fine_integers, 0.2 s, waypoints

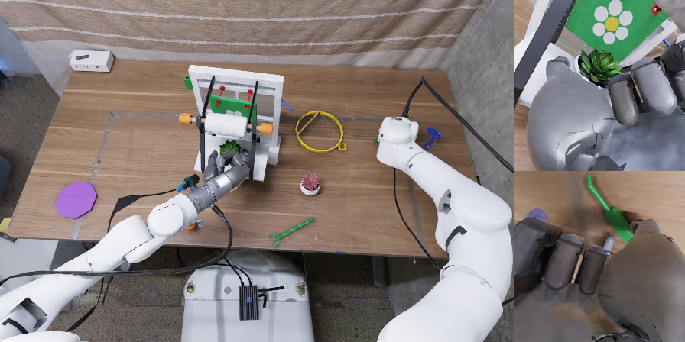R 653 -472 17, -11 0 -99, -64 77 6, 28, tips -35 -146 232, -32 -180 233, -14 -149 135, 6 -152 126, 27 -155 120. L 521 39 179, 99 12 -10, 12 -99 -1, 69, tips -50 129 235, -52 207 234, -9 138 133, 10 140 129, 36 142 125. Camera 72 -47 947, 45 1 -89, 2 -100 0
65254,-47177,1731,10397,-28573,-495,2843,-3532,-14636,23247,-3178,-17994,23273,-1432,-14907,13457,580,-15203,12599,2699,-15520,12000,52120,3885,17931,-22635,-1340,-20435,6876,-5008,12890,23500,-5192,20695,23443,-918,13788,13272,1002,13958,12892,3594,14217,12543

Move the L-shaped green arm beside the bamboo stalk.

65232,-47202,817,10393,-28581,-546,2917,-3529,-14643,23244,-3167,-17966,23263,-1436,-14913,13450,578,-15206,12596,2694,-15529,11991,52120,3881,17945,-22626,-1356,-20466,7199,-4996,12917,23500,-5179,20668,23445,-918,13788,13272,1002,13958,12892,3594,14217,12543
